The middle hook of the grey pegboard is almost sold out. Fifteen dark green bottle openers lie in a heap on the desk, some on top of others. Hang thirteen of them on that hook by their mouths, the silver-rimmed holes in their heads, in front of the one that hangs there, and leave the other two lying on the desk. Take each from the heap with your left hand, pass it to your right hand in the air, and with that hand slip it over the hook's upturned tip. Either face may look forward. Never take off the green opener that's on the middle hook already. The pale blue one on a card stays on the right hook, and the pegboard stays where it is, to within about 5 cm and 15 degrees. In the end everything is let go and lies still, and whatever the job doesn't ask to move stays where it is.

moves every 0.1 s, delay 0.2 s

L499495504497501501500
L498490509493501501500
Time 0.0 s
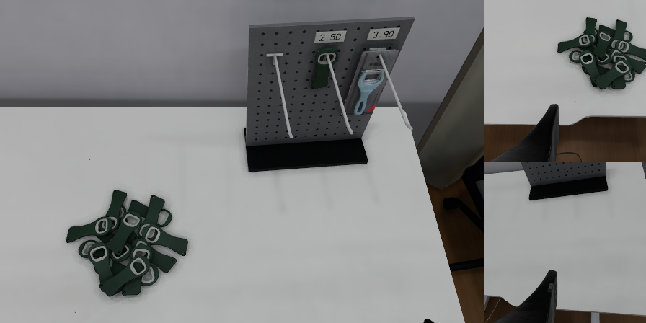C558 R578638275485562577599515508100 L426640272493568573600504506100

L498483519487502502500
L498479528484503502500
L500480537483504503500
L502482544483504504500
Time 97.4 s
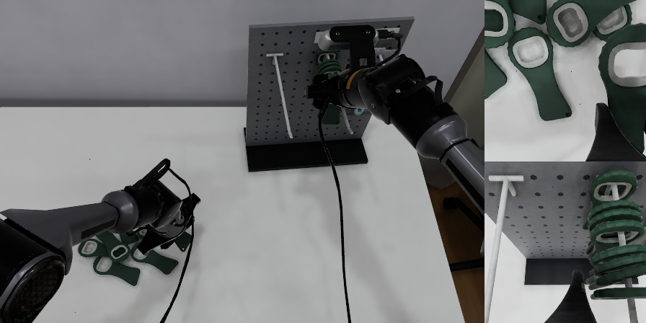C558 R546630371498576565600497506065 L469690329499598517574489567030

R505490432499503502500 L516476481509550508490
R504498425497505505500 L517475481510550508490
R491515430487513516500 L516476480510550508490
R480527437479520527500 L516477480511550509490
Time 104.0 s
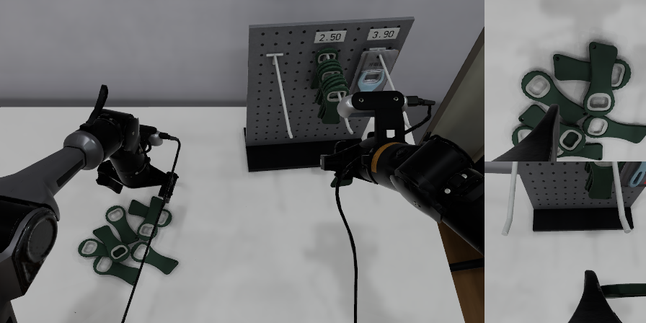C558 R549628337498579561600498506045 L452682349499600502598501480099

R501498507503499499490 L500504499
R502497506503499499490 L500504499
R501497505503499499490 L500504499
R501497505 L500503499
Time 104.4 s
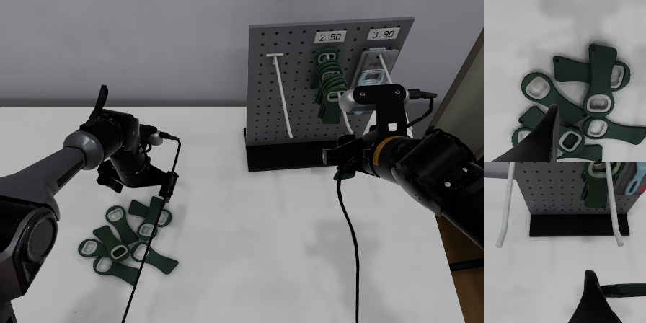C558 R549627339498578562600497506045 L452682349499600502598501480099

R502497504
R502498504
R502499503
hold
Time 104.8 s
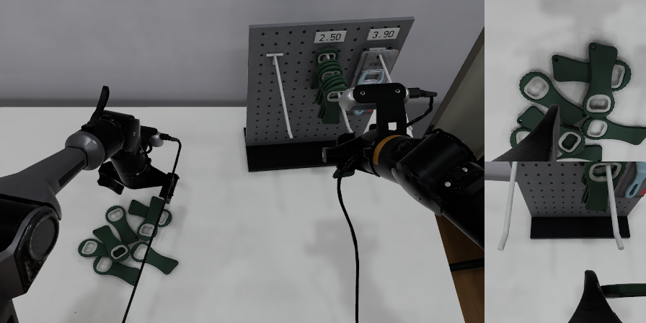C558 R549627339498577564600497507045 L452683349499600501598501480099

hold
hold
hold
R499502503498500499490 L500507500500500501460
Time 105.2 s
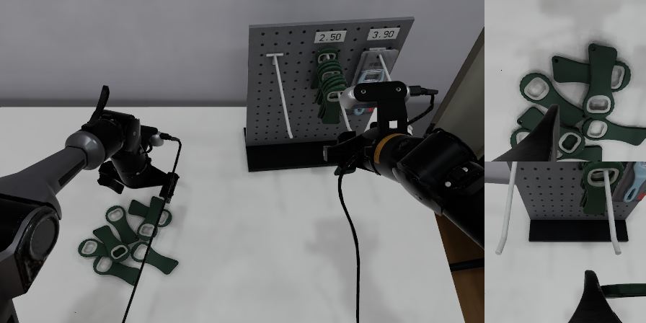C558 R550627340498576565600496507045 L452683349499600501598501480099

R499503506497500499490 L501514501500501500460
R498503511496500500490 L501526501500502500463
R498502514495500500490 L501535501501502500482
R498502515496501501490 L500540499500502501493
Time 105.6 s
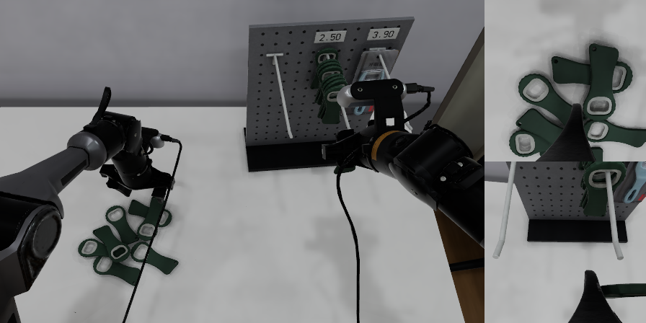C558 R549627342499577564600495508045 L452685349499600501598501479061

R498503515497501501490 L499541497
R498504514 L499536497
R498504513500501501490 L498531497
R498503513 L498523497
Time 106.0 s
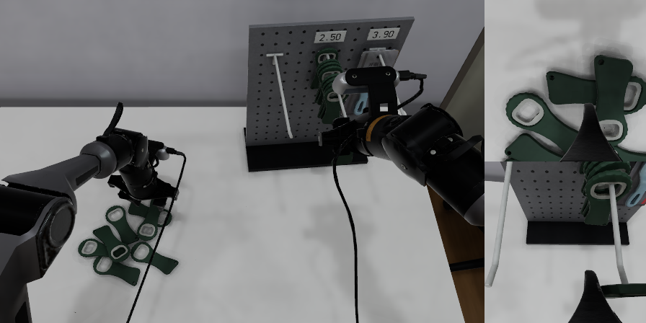C558 R549629348500579561600495508045 L453697349499600500598501478048

R497502513 L498518497499501501500
R497499511 L498512497
R497498507502500501490 L498507497
R498497503 L498503499
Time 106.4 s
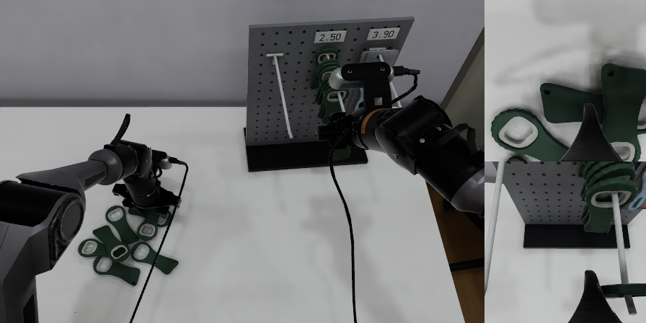C558 R549631352500579561600494507045 L453705349499600500598501478048

R498497501 L498502499
R499498500 L498502499
L498502500
L498502499
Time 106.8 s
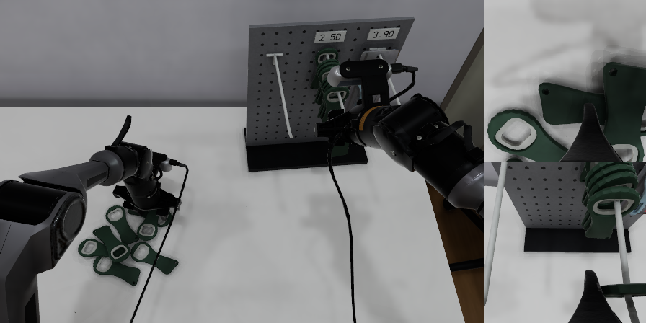C558 R549631353500579562600494507045 L453705348499600499598501478048

L498502498
L499502498
L499502498
L499501498
R498499511 L499501498500500500468
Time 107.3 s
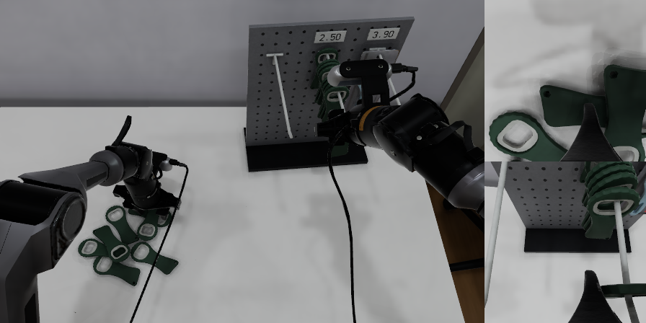C558 R548631353500578562600495507045 L453705349499600500597501477048

R496499523501499501490 L499501498499500500468
R495499537 L499496496498500500482
R496501543502499501490 L499490495498500500487
R497502535501499500514 L505477494498495499487
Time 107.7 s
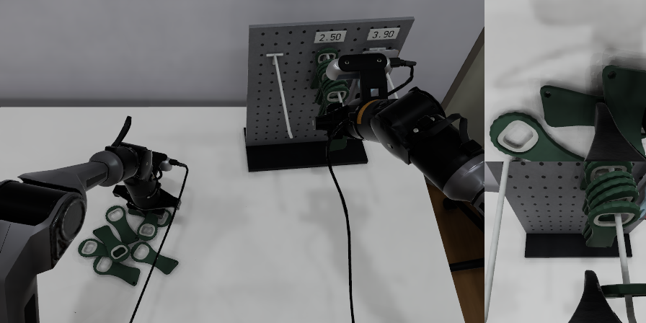C558 R548630356500578563600495507045 L453705349499600501597501477031

R498502524501500500514 L511464494499489498487
R499499510500500500510 L527459494502474493490
R500497501 L543461493504462489490
R501490484501500500510 L555471488503453485490
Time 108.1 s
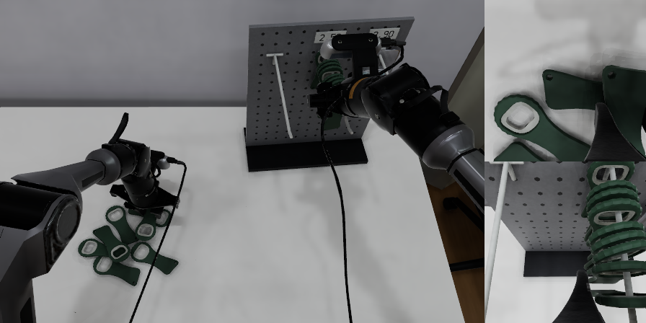C558 R547631368499577564600496507057 L453700347499600499599501483031

R502484469501501500510 L558477485502450483490
R505483447501502501505 L556480483501449482490
R506486432501502502500 L553480482499449482490
R499504431494509512500 L550479482497450482490
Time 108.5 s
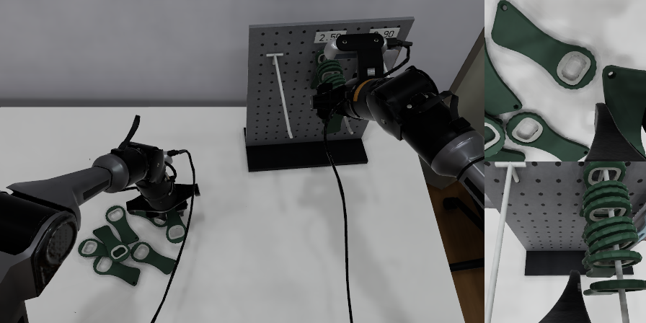C558 R547627363499575566600496506067 L467693341510599504595489531031

R492520437487515522500 L548479481496450481490
R481538450478526534500 L545478479494450481490
R472550457470534542500 L542479478493451480490
R468552461466541544500 L538479478491454481490
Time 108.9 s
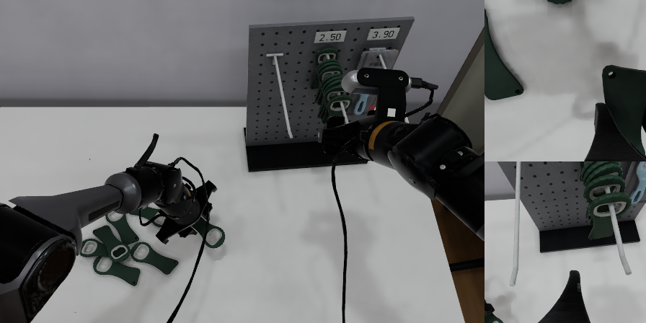C558 R546627342494578562599512495068 L482690333522597510562479576031

R468550463465544542500 L534480479491458481490
R470546464464545538500 L526483484493470486490
R472543464463546535500 L519486489496480490490
R473539466463546531500 L512488496498490494490
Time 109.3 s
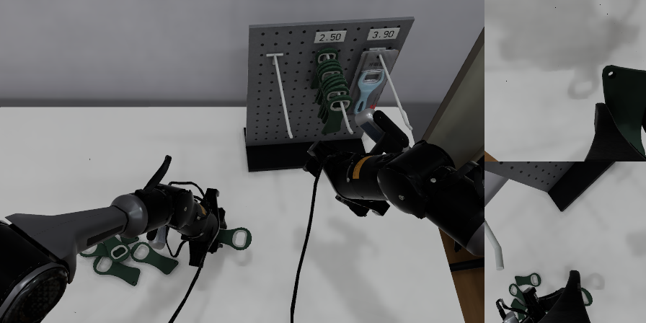C558 R536641329477589540570543444068 L493686324532594514515480597031

R473537467462546528500 L508490499500496496490
R475534477470536520500 L506490501501498497490
R477532485477526514500 L506491501501499497490
R483525493487513506500 L506491501501499497490
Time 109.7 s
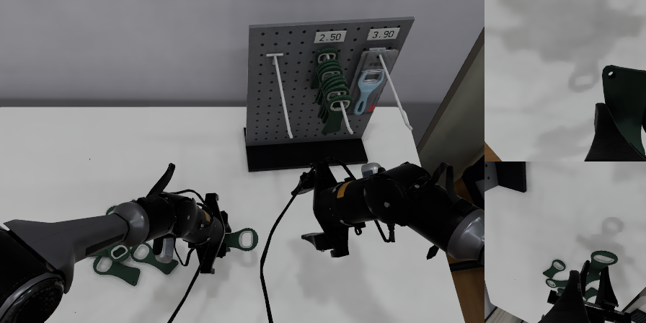C558 R527651320461590521516529406068 L496685322534593516504482598031

R489519497494504502500 L506491501
R494512497497500500500 L505492501
R497508496 L504495501
R498506495497499499500 L502497501
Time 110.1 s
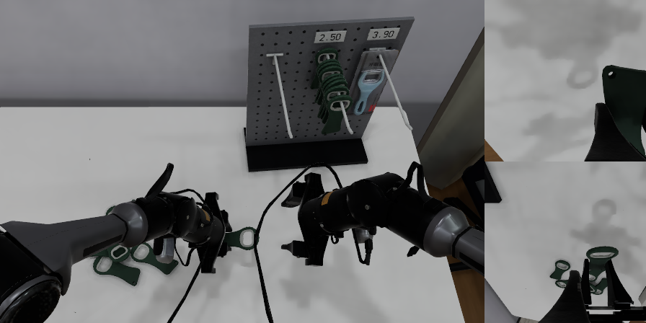C558 R522658319457589517499518402068 L496684322535592516502482598031

R498506494497499499500 L502498501
R499506495497499499500 L501498501
R499505495497499500500
R500504496
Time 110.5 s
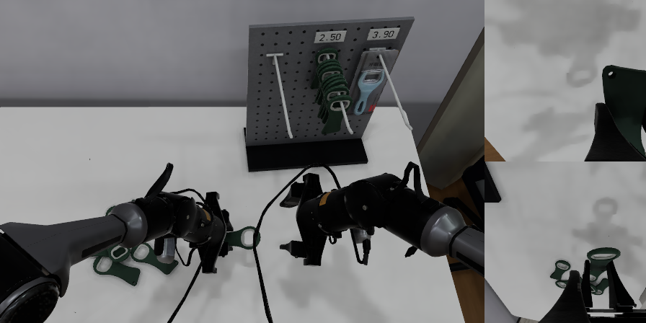C558 R522658319457589516499518402068 L497684322536592517502482598031

R500503496
R501503497
R501502498
R501501499
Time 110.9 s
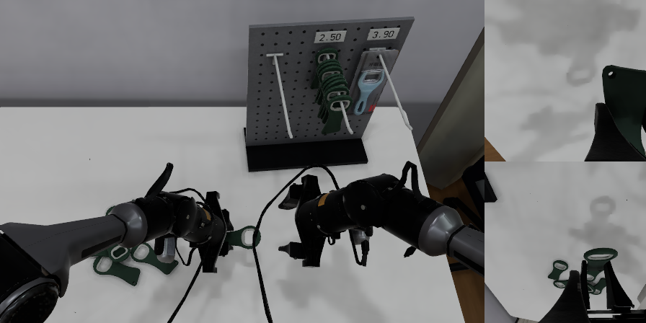C558 R521659319457589515499516401068 L497683322536592517502481598031

hold
hold
hold
hold
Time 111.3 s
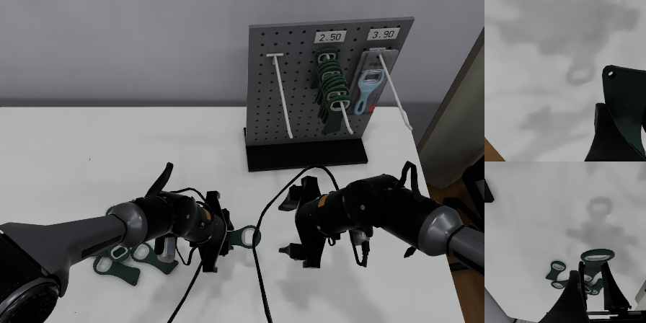C558 R522659318457589514500515401068 L497683322536592517502481598031

R492508503501500500491
R484515506501499500491
R473527510502499500495
R464533513503498500500
R462531514503499501500
R464528514503500501500
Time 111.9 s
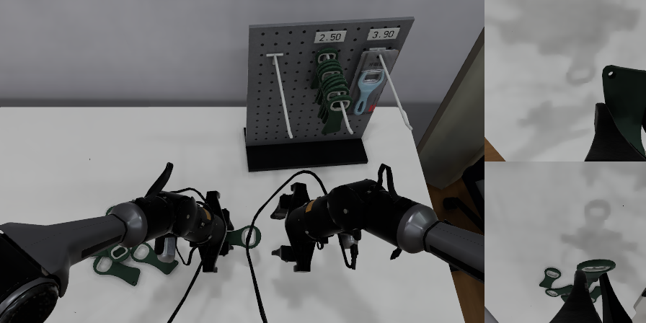C558 R517667318459590511502514401059 L497683322536592517502481598031

R473518511503501502500
R481510509503501502500
R488502508502501502500
R492498506
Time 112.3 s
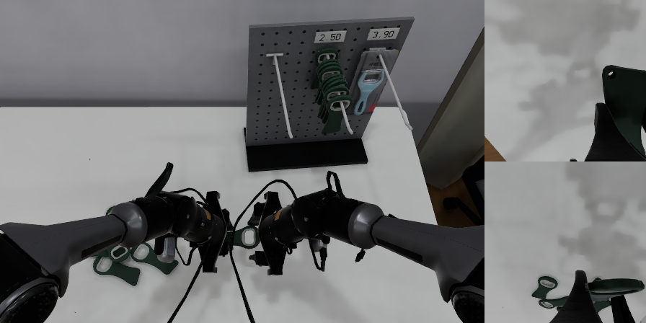C558 R508678320460591511505514401059 L497683322536592517502481598031

R493495506502501502500
R494494505502501502500
R494494505502501502474
R495494505502501502474
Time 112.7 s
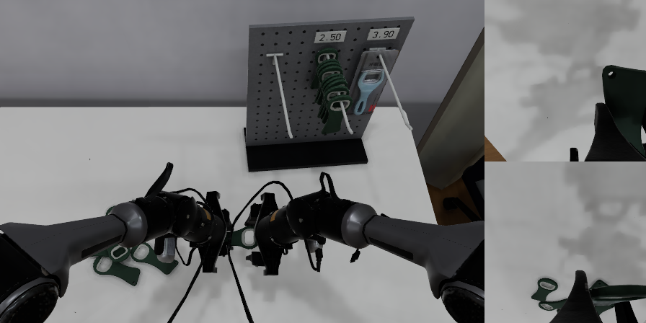C558 R507680321460591511505514401059 L497683322536592517502481598031

R496496503502500501486 L500500502
R496496502501500501488 L500500502
R497496502501500501488 L501500502
R497497501501500501488 L501500502
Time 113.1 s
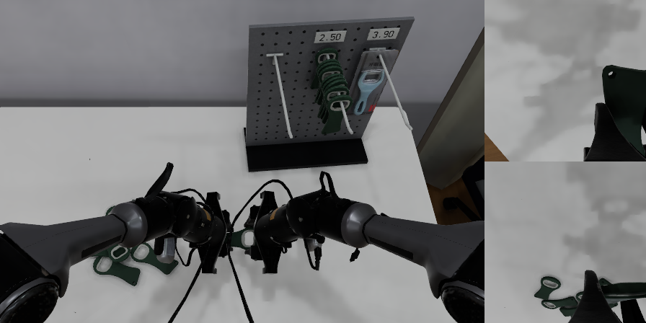C558 R507679322460591512504515401045 L497683322536592516503482598031

R499496501 L498499501500500500540
R501495501 L495497501500500500540
R513489499501499500490 L481494503500503503540
R526483499501498499490 L469492504499506505539
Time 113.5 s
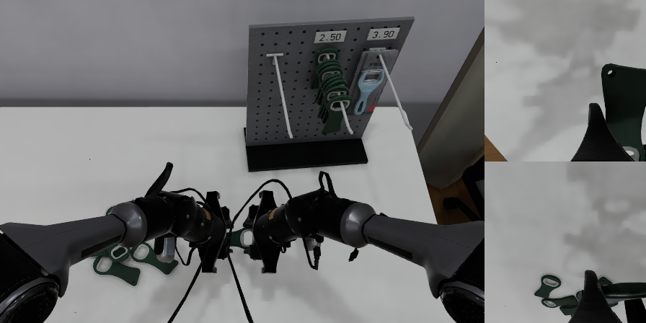C558 R506679322459590512504515401045 L497683322536592517503481598050

R538474499507486494490 L452494514497512512525
R546470500514475488490 L441497523495518517510
R546463505523460480490 L432499532494519521500
R544459510530451474490 L427504534492518523500
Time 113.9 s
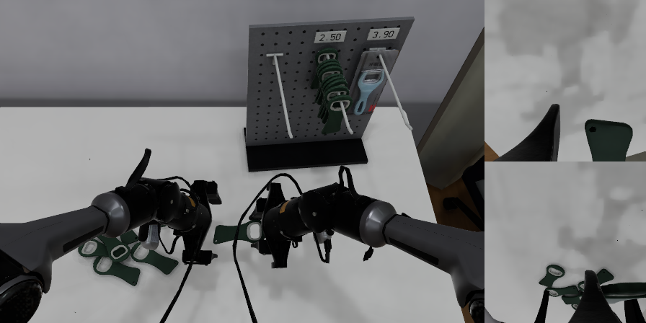C558 R509672322458589515507520402045 L490680326534592517506480598098

R546455516533448469490 L423506529489516523500
R547450520534449467490 L421505524488513522500
R552445521534452463490 L429509518489510519500
R556442521534455460490 L438515515491507516500
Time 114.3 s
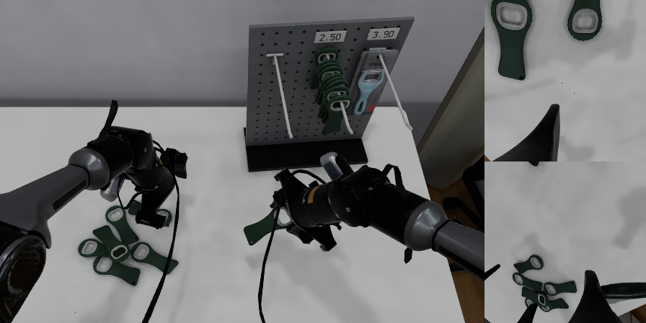C558 R524657325471592526564539434045 L465677342514599508529488595099

R558440520531460458490 L460522509493504510500
R559439520529465457490 L478527505495503506500
R546451522523476466490 L490522499495502503500
R534464524518485475490 L495515496496502502500
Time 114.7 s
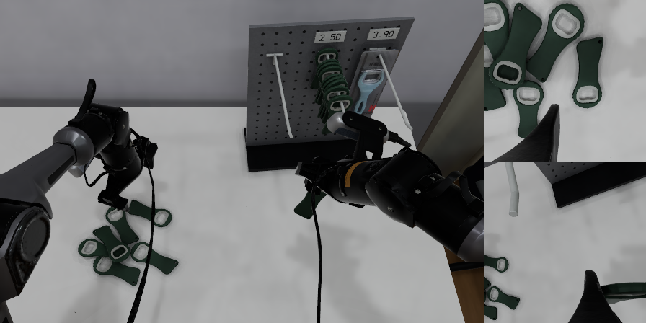C558 R539638331488586549597520489045 L448680349500600502535498594099

R519482520510494487490 L496508496497501502500
R510494515504499494490 L496506496498501502500
R506500510 L495506496497501502500
R506503507 L496505496497501502500
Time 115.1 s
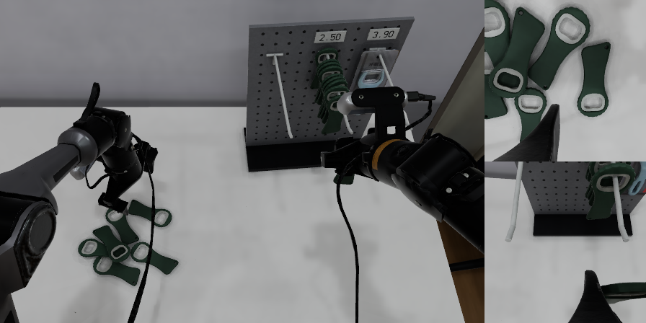C558 R548627338497577563600498507045 L447683349499600500536500593099

R506503505 L496505495497501501500
R506502504 L496506495497501501500
R506501504 L496505496
R506501504 L497504496
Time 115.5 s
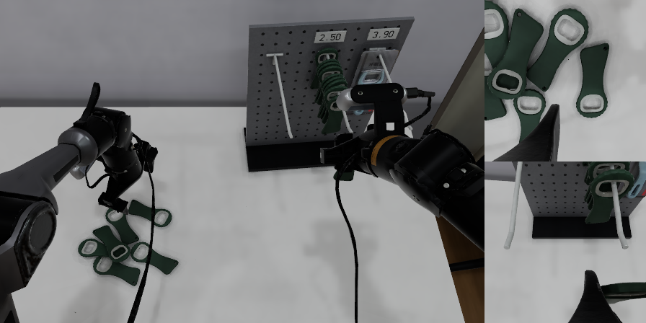C558 R548627339498577563600497507045 L447684349499600501536500593099

R505501503 L498502497
R503501502 L499501497
R502501501 L499501497
L499501497
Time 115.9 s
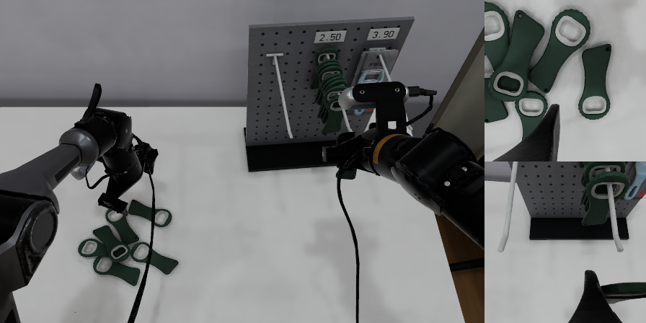C558 R549627340499577564600496507045 L447684349499600500537501593099

L499501498
L500501498
hold
hold
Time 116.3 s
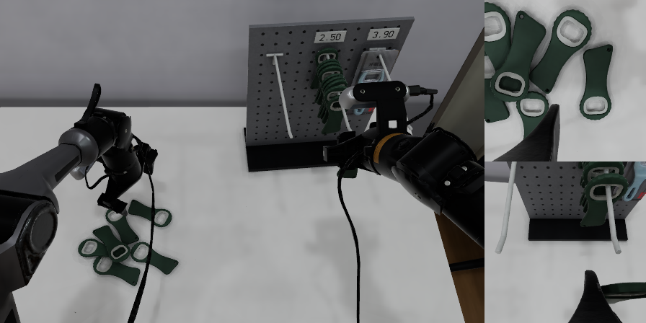C558 R550627340499577564600496507045 L446684349498600499537501593099

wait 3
R499501503 L501507500500499500460
R499502507 L501514501501499500460
R498502513 L502525502501499499463
R497500518 L503533504502498499482
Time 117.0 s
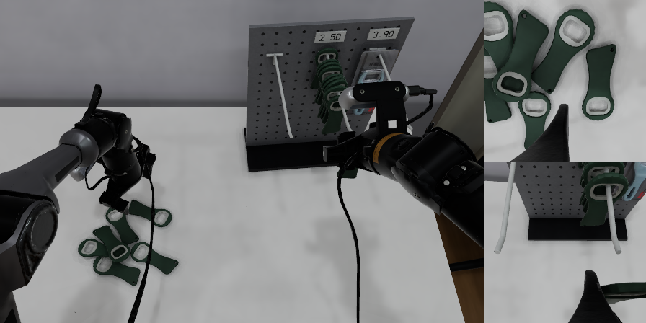C558 R550627340499577564600495507045 L446686348498600498537503593075

R496498519502500502490 L503537504502498499494
R495499518502500503490 L504537503501497499500
R495499517502500503490 L503532503
R496500516502500502490 L502528503
